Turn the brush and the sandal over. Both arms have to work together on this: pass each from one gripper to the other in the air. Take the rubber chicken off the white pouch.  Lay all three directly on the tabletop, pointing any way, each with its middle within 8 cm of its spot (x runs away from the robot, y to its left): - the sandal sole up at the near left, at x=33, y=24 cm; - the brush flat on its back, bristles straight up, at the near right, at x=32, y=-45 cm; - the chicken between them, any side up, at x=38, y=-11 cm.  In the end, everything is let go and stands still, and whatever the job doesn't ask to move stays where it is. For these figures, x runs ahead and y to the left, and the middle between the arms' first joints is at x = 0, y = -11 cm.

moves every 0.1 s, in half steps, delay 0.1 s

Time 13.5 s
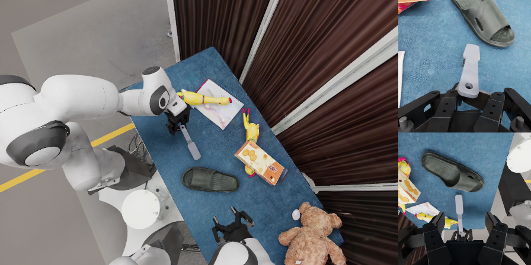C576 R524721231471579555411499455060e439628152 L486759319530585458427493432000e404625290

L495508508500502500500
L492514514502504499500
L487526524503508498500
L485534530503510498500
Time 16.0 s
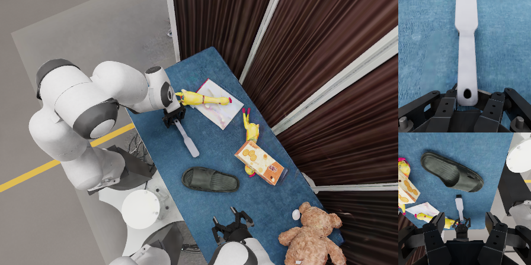C576 R524721231471579555411498455060e439628152 L479786333525587457414500450001e427635306

L500498500500500500540
L499500498500500500538
L499500498500500500529
L500500500500500500520
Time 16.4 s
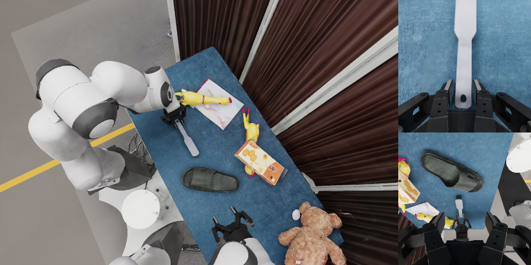C576 R524721231471579555411498455060e439628152 L479785333525587457414501450034e427635306

L500500500500500500511
hold
hold
hold
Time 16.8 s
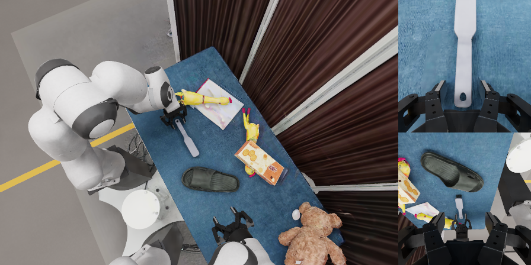C576 R524721231471579555411498455060e439628152 L479785333525587457414501450050e427634305

L506496490514502508500
L511494479525502515500
L517488469535502519500
L512490469532500518500
L501496490519500512500
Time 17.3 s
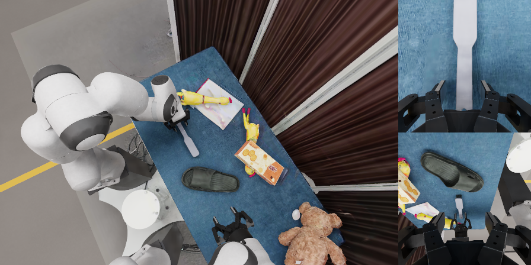C576 R524721231471579555411498455060e439628152 L481784329517595473413501451050e425632299

L503496489516500511500
L507494491518500510500
L510492485522502513500
L503496486511500507500
